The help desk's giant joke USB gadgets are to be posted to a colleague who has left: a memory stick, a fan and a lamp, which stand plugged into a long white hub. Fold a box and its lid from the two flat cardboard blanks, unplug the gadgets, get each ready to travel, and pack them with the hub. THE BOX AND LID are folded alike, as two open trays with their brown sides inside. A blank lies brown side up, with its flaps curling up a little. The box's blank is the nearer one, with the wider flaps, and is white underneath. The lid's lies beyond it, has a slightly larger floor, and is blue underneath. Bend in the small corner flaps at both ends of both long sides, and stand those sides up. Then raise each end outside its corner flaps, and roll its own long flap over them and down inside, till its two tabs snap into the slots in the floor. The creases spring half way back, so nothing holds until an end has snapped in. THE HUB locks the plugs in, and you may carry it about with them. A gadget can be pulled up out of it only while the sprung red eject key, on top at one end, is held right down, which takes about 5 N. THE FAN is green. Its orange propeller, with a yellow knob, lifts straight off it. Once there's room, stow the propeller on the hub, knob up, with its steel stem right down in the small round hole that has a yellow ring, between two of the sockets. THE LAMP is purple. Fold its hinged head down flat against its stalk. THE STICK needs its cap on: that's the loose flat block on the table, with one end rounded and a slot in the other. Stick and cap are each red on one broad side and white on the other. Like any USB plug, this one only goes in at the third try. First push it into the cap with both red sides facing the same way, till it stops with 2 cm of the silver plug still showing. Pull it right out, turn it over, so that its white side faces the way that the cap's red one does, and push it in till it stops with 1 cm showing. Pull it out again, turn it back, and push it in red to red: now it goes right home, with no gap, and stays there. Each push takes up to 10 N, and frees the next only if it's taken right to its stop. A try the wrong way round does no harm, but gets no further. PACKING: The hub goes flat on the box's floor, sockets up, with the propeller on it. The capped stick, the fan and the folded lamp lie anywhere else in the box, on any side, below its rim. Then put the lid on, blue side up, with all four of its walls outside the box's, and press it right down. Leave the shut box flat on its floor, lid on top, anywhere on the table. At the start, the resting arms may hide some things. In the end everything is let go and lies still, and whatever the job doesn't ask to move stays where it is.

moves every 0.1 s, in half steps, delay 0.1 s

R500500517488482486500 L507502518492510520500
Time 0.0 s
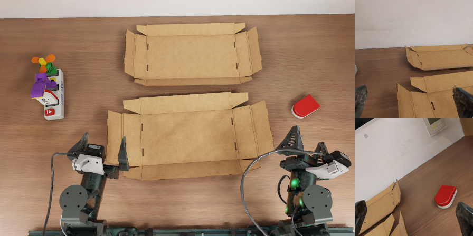C570 R581674302529506596582550472095 L452678305514512598599502485095

R501502534477464475500 L513502535482518538500
R479502533468444464500 L534502511476526557500
R444484524468424461500 L553478479484534565500
R421468507474416458500 L563456458496538568500
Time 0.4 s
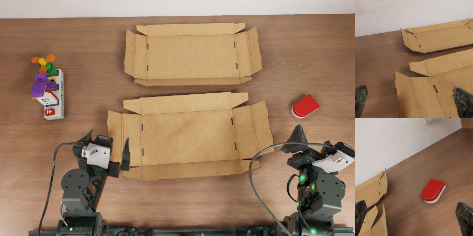C570 R585680305519523595590535473095 L457686305522537590594517470095

R416468494477416455500 L553452454498532568500
R418468487479418455500 L544460454498526568500
R428466486482420452500 L536466460498520568500
R436468486484422451500 L529482467497514567494
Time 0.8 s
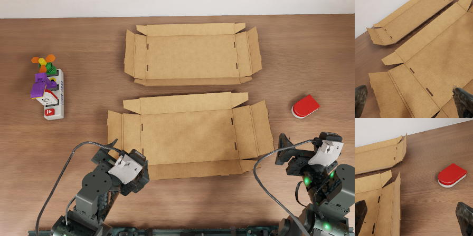C570 R576682303492541591598520499095 L470686294530553579574539446095

R445470485485424449500 L526492473495510565494
R450474488485426449500 L528500477497510561487
R456476491488428449500 L535504481497510555490
R456482494486428451482 L545514482495510551485
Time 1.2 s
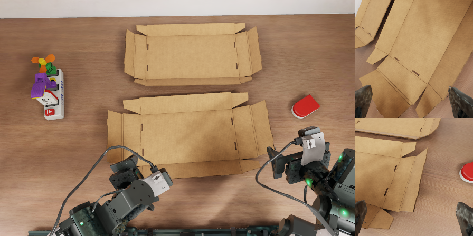C570 R566683298469564571593504537095 L477693284516573566537558427080

R463488495486430451482 L555520481492512548490
R469494498484434451472 L560526478489514545485
R473498499482436452480 L566530475488518544490
R477502500481438451471 L549512486493510524495
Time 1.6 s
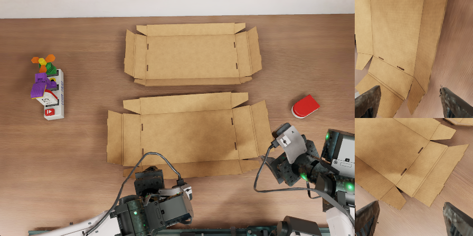C570 R558685294462581545573496568059 L484702278495582557506557418061

R479504502481440454480 L532494498500504506500
R479506505481440454472 L521482507504498493500
R479508505479440455480 L519482507504498493500
R477508506479440455471 L517482505504498493500
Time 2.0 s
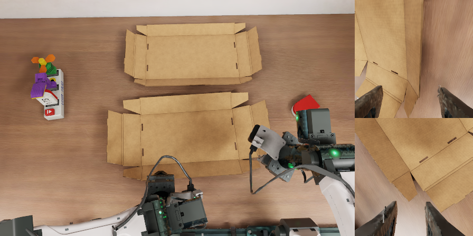C570 R553689292470594516545499589021 L486703277492583556502556417061

R477510506479442458480 L517482505504498493500
R487498513492460470500 L517482505504498493500
R499492516501478484500 L517482505504500493500
R503486517507490493500 L517482505504500493500
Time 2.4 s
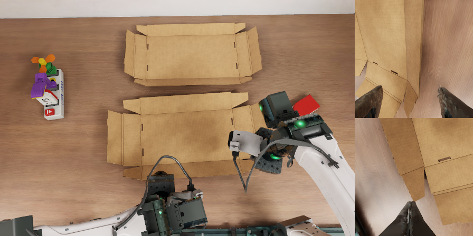C570 R550692291485599499523504597000 L486703277492583556502556417061

R500486517506494497500 L517482505503500494500
R497486514504496499500 L517482505503500494500
R496486513506496500500 L517482505503500494500
R496486513504496501500 L517482505503500494500
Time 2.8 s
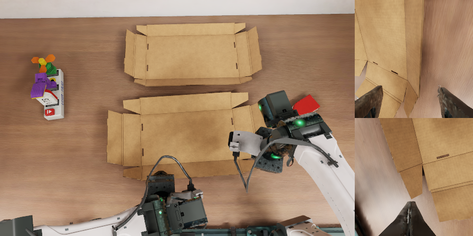C570 R550692291486599500522503597000 L486703277492583556502556417061

R495486511504496501500 L517482505503500494500
R495486511504496501500 L517482505504500493500
R495486511 L517484505503500494500
R495486511 L513488504
R495486511 L510488504
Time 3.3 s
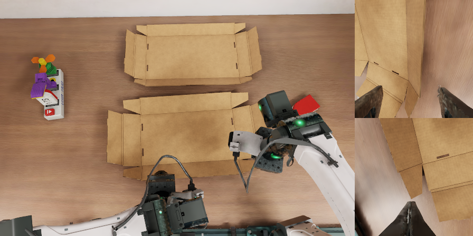C570 R550691292486599500522503598000 L487702277493583556503556417061

R496490510 L510490504
R497496506 L510490504
L510490504
L510490504
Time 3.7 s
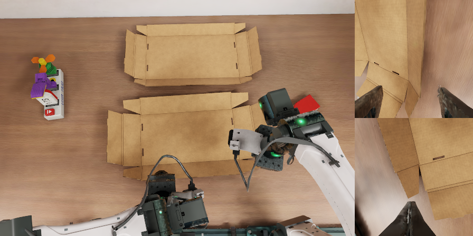C570 R550690293486599502521501598000 L487702278493583556503556417061

L510490504
L507492504
L503496503
hold
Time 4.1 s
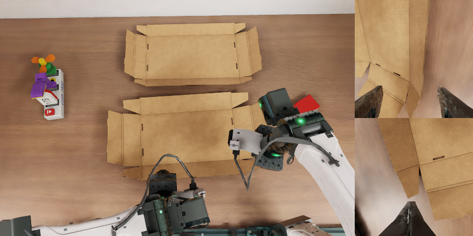C570 R550690293486599501521501598000 L488701278494582556504556418061

hold
hold
L504520504516500501487
L509540506527498501487
L499540504524498504494
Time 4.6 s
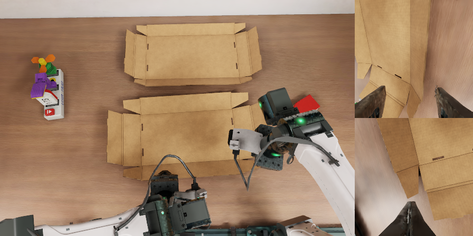C570 R550690293486599502521501598000 L491702278496580559504559420052

L479544507523494508490
L485538510526494502490
L485542507524494504494
L480532503520496508500
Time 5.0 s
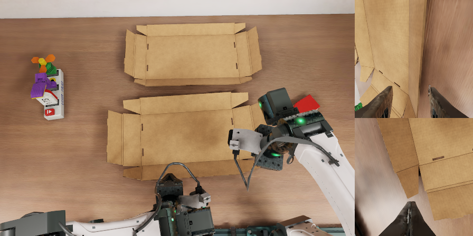C570 R550690293486599502521501598000 L492709280494573568506568427039

L480528500514500508500
L484526496511504508500
L500500500500500500500
L500500500
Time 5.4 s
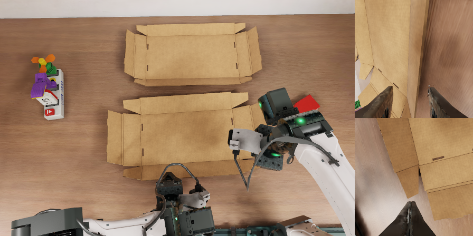C570 R550690293486599502521501598000 L492711281492571570508570429039

L501496501
L503498500
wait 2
L499508504503504500500
L496514507504506501500
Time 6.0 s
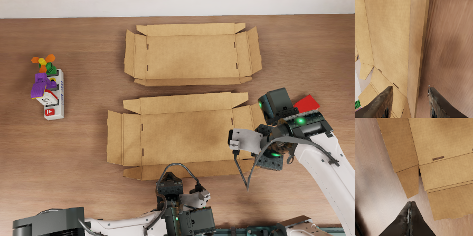C570 R550690293486599502521501598000 L492711281492571570508571430039

L490522507506506506500
L476528507506506514500
L472524506505504515500
L470522508504502513500
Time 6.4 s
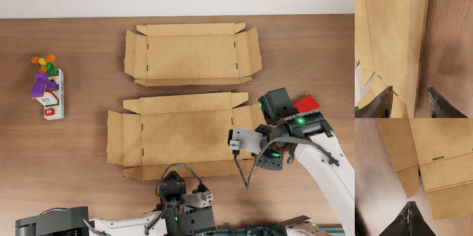C570 R550690293486599502521501598000 L494712282496570572506572431039

L470524508503500508500
L469526509502500510500
L468524508500500511500
L470520505502500510500
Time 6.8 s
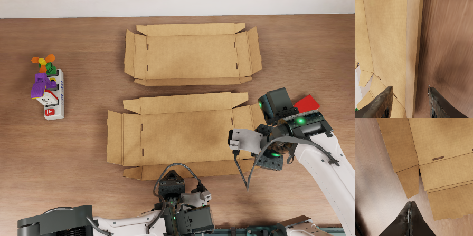C570 R550690293486599502521501598000 L494714283496569572506572431039

L473516502500500508500
L473514502500498508500
L475514500500498508500
L476514502502498507500
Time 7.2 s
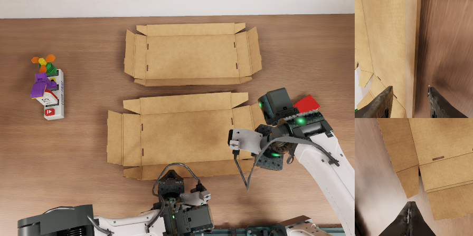C570 R550690293486599502521501598000 L493715284496569572505573431039

L476514502502498507500
L476512502502498507500
L476512502500498506500
L476512502500498506500
L476512502500498506500
L477512500500498506500
L477512500500498506500
L483508500
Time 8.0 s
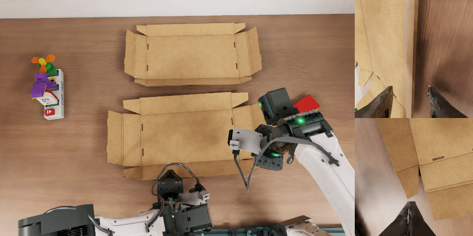C570 R550690293486599502521501598000 L492715284495569572504572431039

L483508500
L483508500
L484508502
L486506500
L486506500
L486506500
L486506500
L486506500
L486506500
L490504502
L496502501
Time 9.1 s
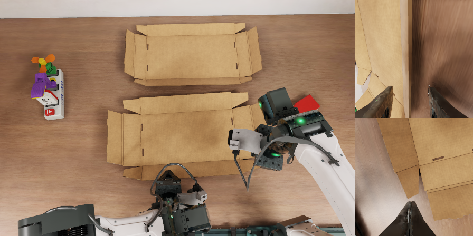C570 R550690293486599502521501598000 L491716283494569572503572431039

hold
hold
L497504509501500501492
L497508514501500501492
L495514517500500503490
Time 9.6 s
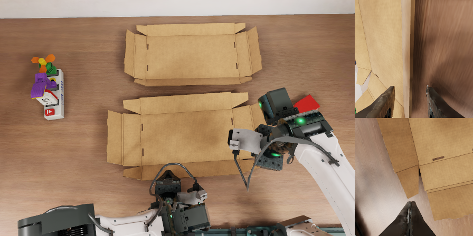C570 R550690293486599502521501598000 L491716284495569572505573431033

L493516516500502506493
L492514509499502507500
L493510504499504507495
L496508501499502504495
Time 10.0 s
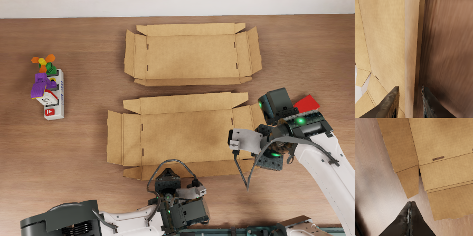C570 R550690293486599502521501598000 L491718287494568573505573432023

L497508500499502504492
L497510500497502503494
L497508500497502503491
L497508500497502503494
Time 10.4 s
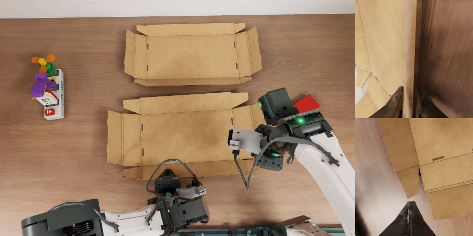C570 R550690293486599502521501598000 L490718287494568573504573432014

L499506499
L499506496
L499506496
L499506496
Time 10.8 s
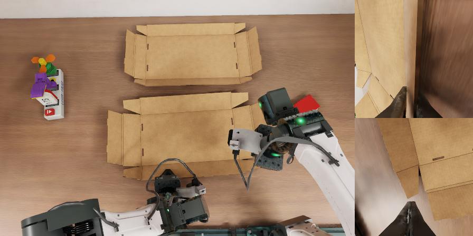C570 R550690293486599502521501598000 L490718288494568573503573432010

L499506496
L499506496
L499506496
L499506496
L500506497
L500496497497500500490
L500484497497500500490
L504492493493502499500
L508496491493502499500
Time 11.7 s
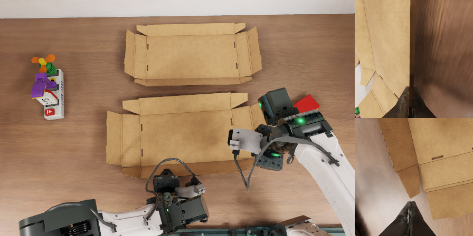C570 R550690293486599502521501598000 L489717288493567574504575434003

L511498494494502497500
L511498494496504499498
L510496496
L510498496
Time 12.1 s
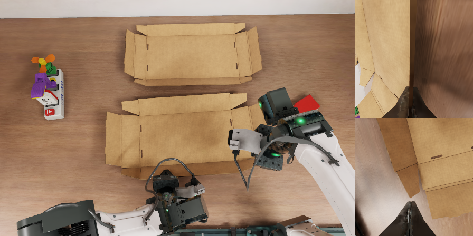C570 R550690293486599502521501598000 L489717288493567574504574433003

L510498496
L510496496
L510496496
L510496496
L510496496
L510498496
L511498497
L511498497
L511498497
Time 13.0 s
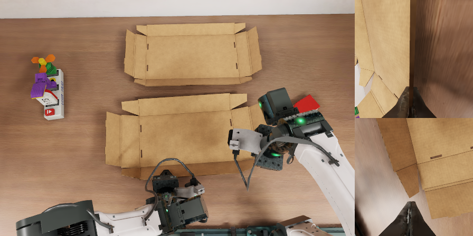C570 R550690293486599502521501598000 L489717288493567574504574433003

L510498498
L510498498
L510498498
L511498497
L511498497
L510498498
L510496498
L510498498
L510498498
L510498498
L511498497
L511498497
L504492501482508499498
L499486504466512498498
L497486506455518498498
L503488506452522495498
L507492504450524497498
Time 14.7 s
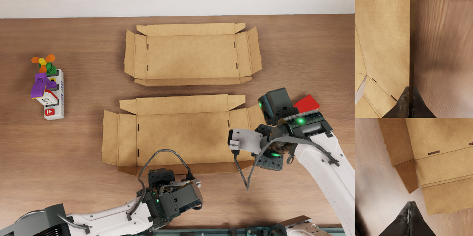C570 R550690293486599502521501598000 L486715289494579561502562421003

L511494503449526495498
L513494504448528497498
L513496501448528497498
L516498504448530497498
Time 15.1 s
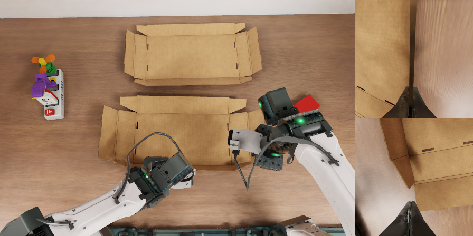C570 R550690293486599502521501598000 L483713290496592539496539408003

L514500505448528497498
L513502507449528498498
L513502507450528499498
L513508504467522496498
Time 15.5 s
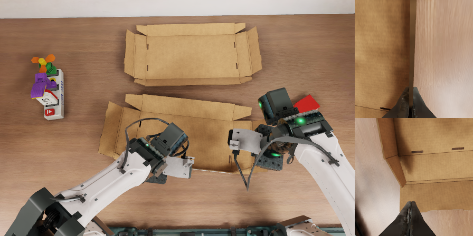C570 R550690293486599501521501598000 L483713291496599511487510401003

L514514503484516493498
L510512501494508494498
L507508501
L503508503
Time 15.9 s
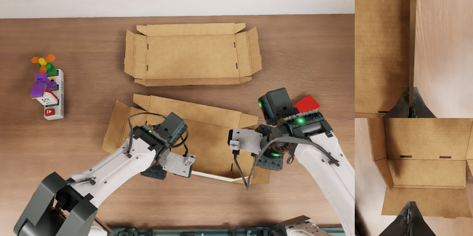C570 R550690293486599501521501598000 L484714291498600501479500402003

L500512500497500500498
L499516496494500503498
L496518493494498503498
L496516496
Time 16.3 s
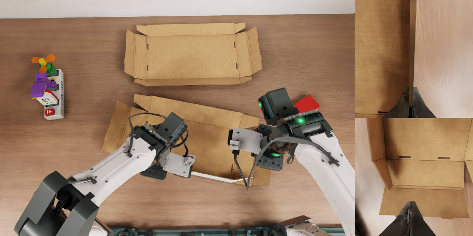C570 R550690293486599501521501598000 L484714291498600500479500402003

L496516496
L496516496
L496516496
L496516496
L496516496
L496516496
L496516496
R497512472498500493500 L496516496
R492524445498500487500 L496516496
R497530434495504485500 L496516496
R504536429497508480500 L496516496
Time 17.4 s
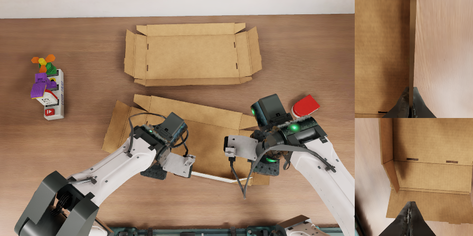C570 R547692286489599500516502599000 L484714291498600500479500402003

R507542426497510477500 L496516496
R510538438497512480500 L496516496
R515546459498514484500 L496516496
R515560476500514489500 L496516496
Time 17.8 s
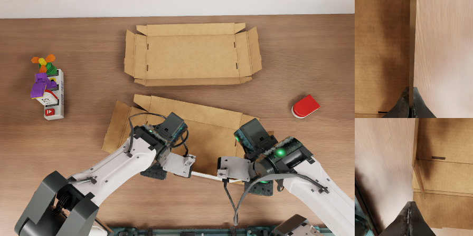C570 R546697277496600498516503599000 L484714291498600500479500402003

R515574487501510490500 L496516496
R515576493501508493500 L496516496
R517554491498506493500 L496516496
R518530490498504493500 L496516496
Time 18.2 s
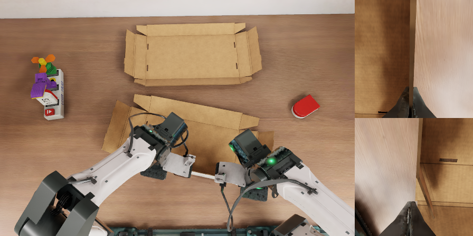C570 R546707276498600499519502598000 L484714291498600500479500402003

R513514518500504494500 L496516496
R511512541 L496516496
R502510558 L496516496
R490498571507500498500 L496516496
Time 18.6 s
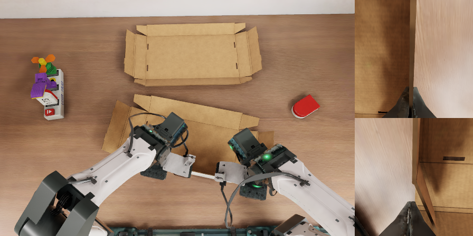C570 R547710277500600495521505598000 L484714291498600500479500402003

R476496568507498498500 L496516496
R467496563507498498500 L496516496
R477498544507500498500 L497516494
R489498528506500500500 L496516496
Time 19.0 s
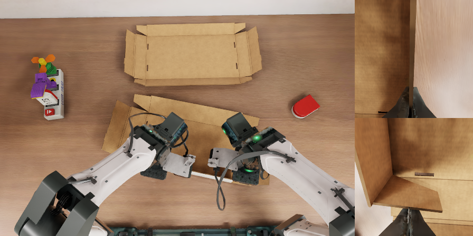C570 R543710286500600495521504598000 L484714291498600500479500402003

R502460518506500500514 L496516496
R509422522506502500506 L496516496
R505432552503502503525 L496516496
R500460583503500506521 L496516496
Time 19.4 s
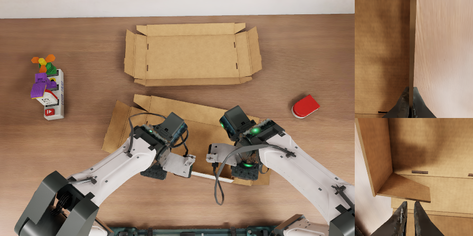C570 R542704289501600495521505598012 L484714291498600500479500402003

R500490586494498503513 L496516496
R501504579487496502526 L496516496
R499504582489496503526 L496516496
R499504588490496504513 L496516496
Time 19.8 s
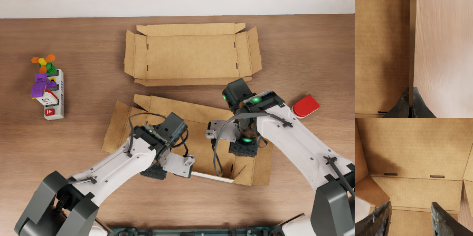C570 R541701305499600491522509597053 L484714291498600500479500402003

R501504559494496503500 L496516496
R501504559493498504526 L496516496
R500502566493498504526 L496516496
R500506586492500506513 L496516496
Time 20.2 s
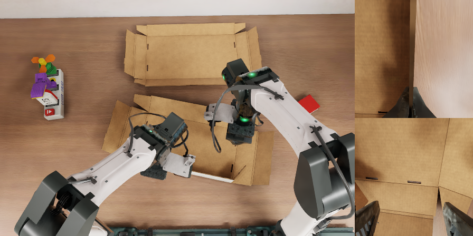C570 R540701314499599487521513597073 L484714291498600500479500402003

R502508558493498504500 L497516494
R502524547494498503511 L496516496
R502536538494498503510 L496516496
R503562525496500501505 L496516496
